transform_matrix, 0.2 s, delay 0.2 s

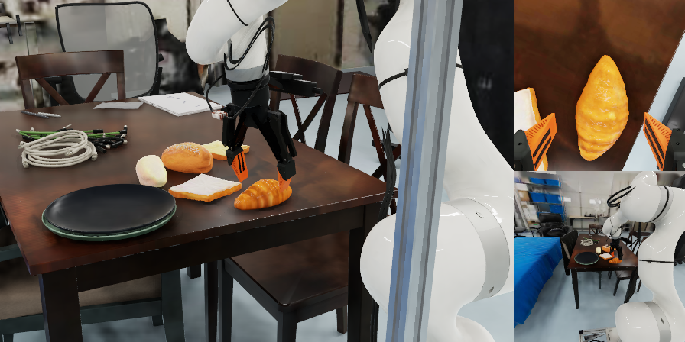R 623 -72 48, 7 -19 -98, -93 -37 0, 107. Camera -499 533 508, 84 -44 -32, -46 -89 0
matrix: 0.365 -0.928 0.074 0.623 -0.909 -0.372 -0.188 -0.072 0.202 0.002 -0.979 0.048; gripper: 0.107

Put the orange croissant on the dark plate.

matrix: 0.357 -0.931 0.071 0.622 -0.912 -0.364 -0.189 -0.077 0.202 0.002 -0.979 0.032; gripper: 0.108
